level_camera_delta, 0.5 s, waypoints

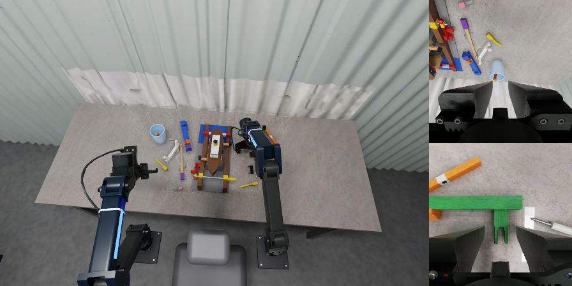R 233 1116 553, 38 93 0, -1 1 -100, 47. L -301 862 347, -6 82 57, -100 -1 -9, 25. Camera 1173, 0 88 47, 100 0 0

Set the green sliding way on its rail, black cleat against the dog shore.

R516537500500500500501 L500500500500500500501
